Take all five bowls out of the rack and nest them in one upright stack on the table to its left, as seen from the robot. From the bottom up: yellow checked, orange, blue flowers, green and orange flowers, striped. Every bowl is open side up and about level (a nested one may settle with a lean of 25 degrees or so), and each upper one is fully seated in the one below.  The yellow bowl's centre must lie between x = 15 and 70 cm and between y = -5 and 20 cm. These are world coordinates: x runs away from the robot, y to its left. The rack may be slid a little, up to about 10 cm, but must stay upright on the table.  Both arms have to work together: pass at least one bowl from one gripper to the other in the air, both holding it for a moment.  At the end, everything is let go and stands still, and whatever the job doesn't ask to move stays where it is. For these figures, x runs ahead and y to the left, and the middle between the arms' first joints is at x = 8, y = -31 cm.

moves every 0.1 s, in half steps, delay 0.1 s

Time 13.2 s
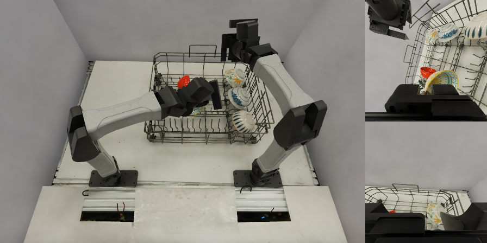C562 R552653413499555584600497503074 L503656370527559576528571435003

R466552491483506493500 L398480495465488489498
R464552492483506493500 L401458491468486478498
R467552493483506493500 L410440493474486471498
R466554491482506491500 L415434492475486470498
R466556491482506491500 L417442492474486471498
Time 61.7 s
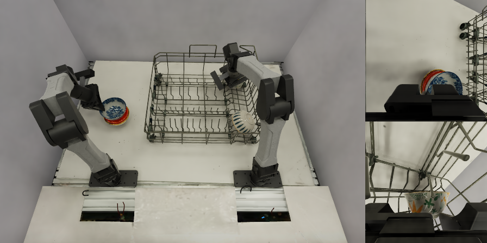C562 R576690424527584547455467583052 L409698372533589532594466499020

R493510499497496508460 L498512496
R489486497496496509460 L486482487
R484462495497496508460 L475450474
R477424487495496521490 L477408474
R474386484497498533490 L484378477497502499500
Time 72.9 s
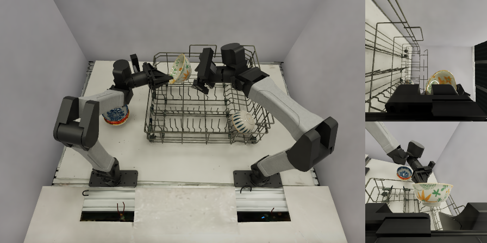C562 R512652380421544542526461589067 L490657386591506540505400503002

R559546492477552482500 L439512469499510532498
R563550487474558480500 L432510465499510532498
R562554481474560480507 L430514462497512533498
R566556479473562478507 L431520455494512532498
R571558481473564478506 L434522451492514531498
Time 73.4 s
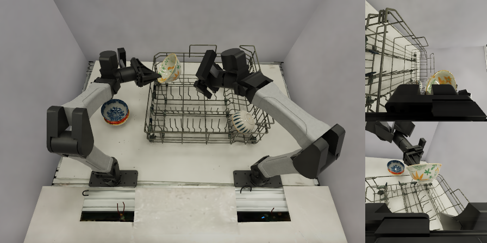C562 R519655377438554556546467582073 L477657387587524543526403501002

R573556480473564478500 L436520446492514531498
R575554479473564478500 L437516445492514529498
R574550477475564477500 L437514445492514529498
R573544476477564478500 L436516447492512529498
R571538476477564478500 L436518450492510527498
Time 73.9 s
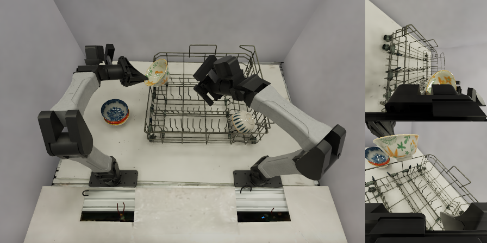C562 R529663372464568563566471569073 L463658383580542543546411501002

R568534478480564479500 L437522454492510527498
R567534481480564479500 L439528457489510526498
R564538480479562477500 L442528458486510525498
R565542477478562475500 L443528460488508524498
R564538476479562477500 L445526459488508524498
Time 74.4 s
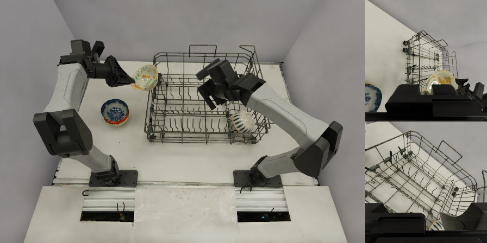C562 R538668367491578562583471548073 L449660380569558543564423501002

R565536473481562476500 L446526461490508523498
R564534471481560476500 L450528465490508523498
R562534472483560475500 L451532467491506523498
R562534472483558475500 L456538467491506523498
R563536474483560475500 L457540470491506523498
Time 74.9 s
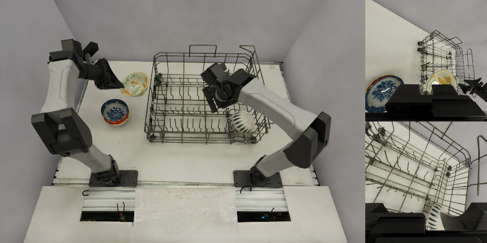C562 R546674362518585550591466525073 L438664377556572542579438502002

R560532476484556477500 L465542471493506522498
R555528480486552478500 L474542471492504520498
R548522484490544480500 L480542470492504515498
R537514492496532484500 L491528473495504507498
R529512496497526486500 L495520478498506505498
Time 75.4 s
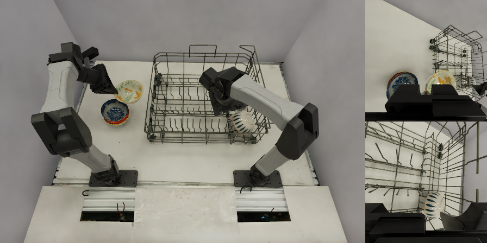C562 R553679357536587534591460505073 L431671375543581539587452504002

R529512499497524486500 L500514482501506502498
R530514500495524487500 L500518482501506502498
R530516500494524485500 L501520481499504503498
R528516501497522486500 L501520481499504503498
R527516500496522484500 L501518481499506503498
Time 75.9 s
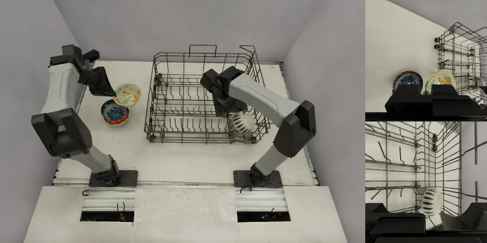C562 R556681355542587528590457497073 L428674375538584540590457504002

R523512501497518486500 L504512482
R522510502498514488500 L509508482501506497498
R519506506499510489500 L511506483500506496498
R515504508500508491500 L515504481499506494498
R515504508499506489500 L514504484498506492498
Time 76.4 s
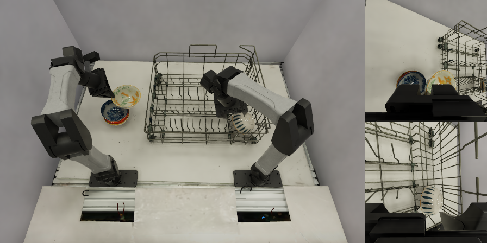C562 R557682354544586525590456493073 L427675374534585540592461504002

R515504508500506491500 L516504483498506492498
R513504507500504491500 L515502485498506492498
R508500507502504495500 L514500488500506491498
R505498504 L512498494501504493498
R502498504 L510498493499502494498
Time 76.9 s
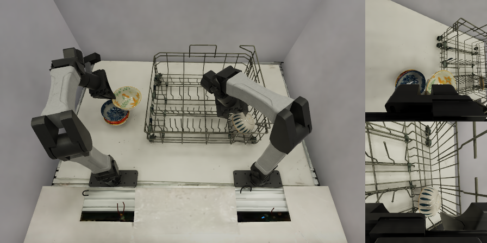C562 R559683355549584523587452490073 L428676373538584540591458502002

L505500497
hold
hold
hold
hold
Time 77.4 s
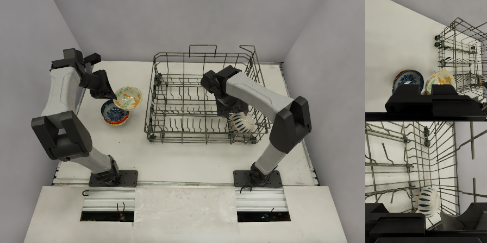C562 R559683355549584523587452490073 L429675372539583539590457502002

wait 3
R505508502 L470510500499500503498
R512514505 L441520499498500505498
R519522506 L417526500497500508498
R521530505 L411540501498502510498
R520532503 L416546503498504510498
R513526504 L433540506501506511498
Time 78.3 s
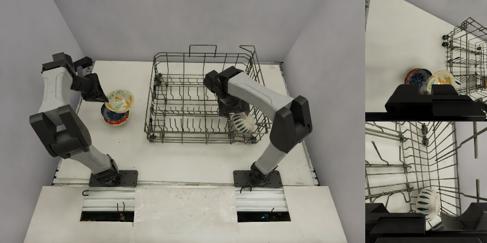C562 R562687356550584521587452488073 L415681371536585538592460504002

R513524507502494499500 L452554507502506508498
R513522507503494501500 L466570509503506505498
R514522506 L479574507
R513520504 L484566508
R511514503 L485540515
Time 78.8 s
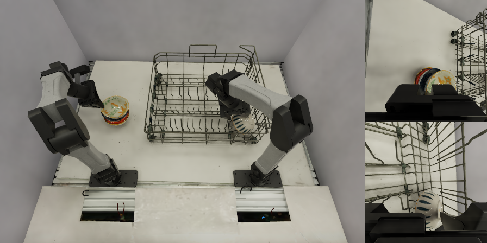C562 R564691358550584521587452489073 L411691370536586536592461503002

R508508503 L486522516505500504498
R504506500 L488514511
R502504499 L490514507
R501502497501498502460 L490512503498500501514
R500500496501498502460 L491510500498500501511
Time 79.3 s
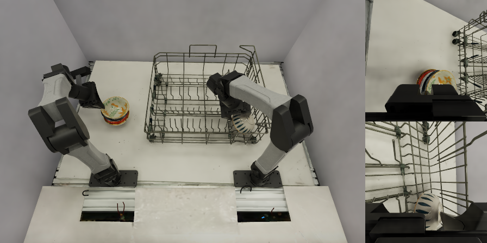C562 R565691358551583522586450490067 L411692372535586538593462501003

R496502497502498504460 L491508500500500500510
R496502497502498504460 L488508499
R494478497503498505460 L478480489
R490454498504498507490 L468452478
R487424509505498522490 L466414475
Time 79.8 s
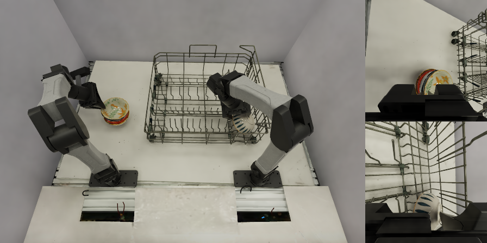C562 R565689358549584522587451490063 L409689370537585539591459502012

R481400519508498537460 L470386477499500507500
R481388524510496549460 L518392482499502494528
R484386517508492550460 L564412480494502480528
R479402507503490546460 L595446480491502469517
R473418500500488543460 L605464486489500465500
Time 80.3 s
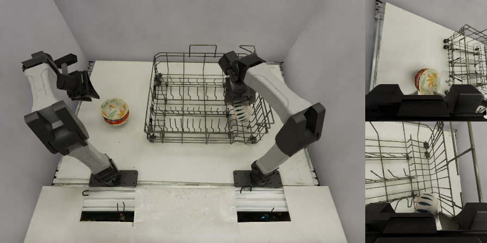C562 R561670366524592531597480485060 L414672370543581540588453500041

R470434498497488538490 L595470496492498468500
R467438497499488537490 L590472500494496467500
R462436502500490538490 L590476500496496466500
R461442502501490536490 L586478505497496468500
R452446507501490536490 L586476509499496469500
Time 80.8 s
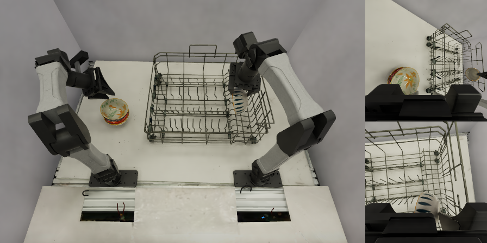C562 R556659369502594535599503487060 L431668370559572537577436501040

R441452508499490537490 L586474514500494470500
R439458509499492537490 L583474516501494472500
R427460511500494538490 L582474518501494472500
R419460513501496540490 L581474521503494471500
R409460516501496540490 L579474522502494470500
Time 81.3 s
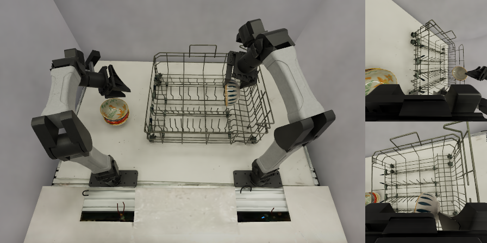C562 R546651372482591537597523491060 L448664371572560537563423502040

R400460520503496541490 L579474522502494470500
R390460523506496542490 L578472525505492470500
R386458523507496544490 L578470525505492470500
R410462522505498536490 L555474523505492479500
R411460524508498537490 L555470528506492477500
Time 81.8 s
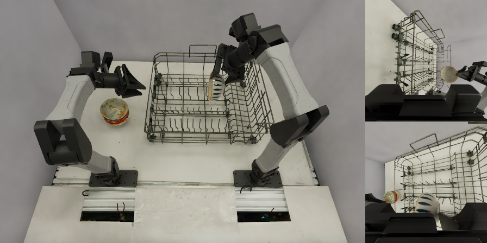C562 R531646375464585538590542492060 L465661372581546536548412504040

R407456526509498538490 L560472528506492477500
R398454526510496540490 L568474523505494475500
R409460520508496537490 L559474521505494479500
R416460521509496534490 L549470524506492481500
R427460520507498530490 L540472524507492483500
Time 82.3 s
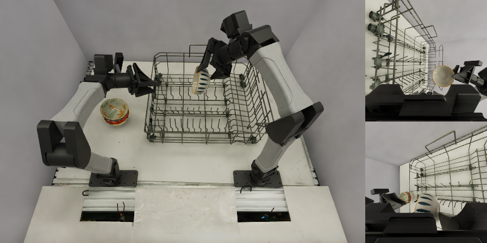C562 R518643379451577540582556493060 L476658374587535536535407505040

R431464518506498529490 L536476522505492484500
R436468515505496527490 L534482518506492486500
R443468512506496524490 L527486517505492488500
R448468509507496521490 L521488518505490493500
R454472506506496520490 L516490519504490495500
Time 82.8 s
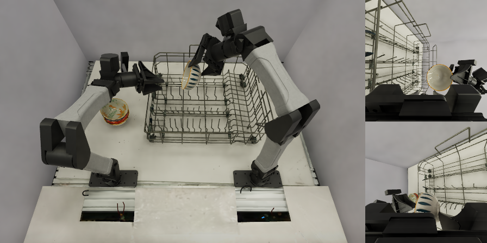C562 R511640381444571543576564494060 L483655375590526536526404504040

R455476505505494518490 L516494519504490495500
R458480506504494516490 L515498517503490496500
R458482506503494514490 L515502517500490496500
R462486504502494512490 L511502517501490497500
R467486501502494512490 L505504518502490499500
